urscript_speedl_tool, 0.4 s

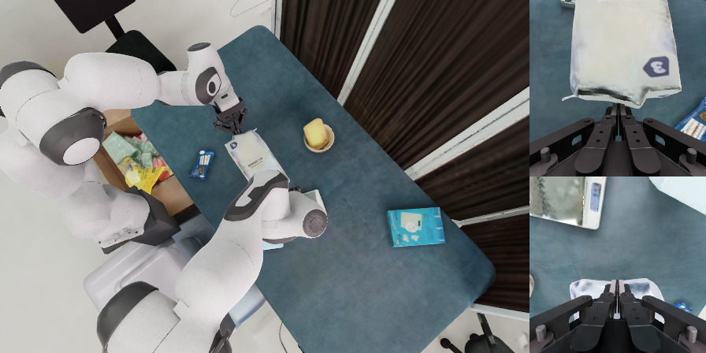R 41 1047 242, -23 88 42, -85 2 -52, 1. L -102 1043 469, 26 88 -40, -85 1 -53, 1. Camera 1189, 0 96 28, 100 0 0

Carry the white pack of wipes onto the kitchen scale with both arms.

speedl(in_tool([0.087, -0.046, -0.047, 0.01, -0.01, 0.02]), a=5) # right
rq_move(254) # right
speedl(in_tool([0.085, -0.047, 0.052, 0.00, -0.01, 0.00]), a=5) # left
rq_move(255) # left
